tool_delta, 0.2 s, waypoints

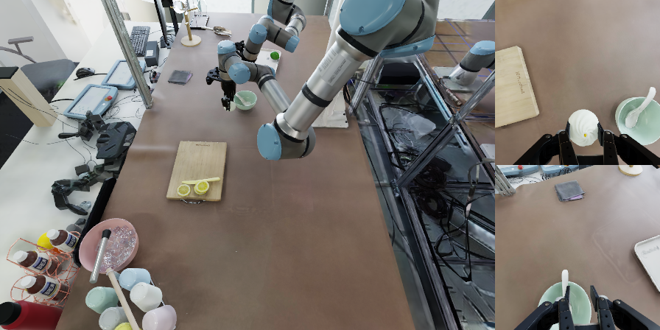R -34 871 1204, -29 94 18, 53 0 85, 39. L -86 878 996, -1 100 0, 31 0 95, 49. Camera 1012, 0 81 58, 100 -1 0

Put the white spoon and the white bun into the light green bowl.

R554595492500485500540 L476596507500500500460
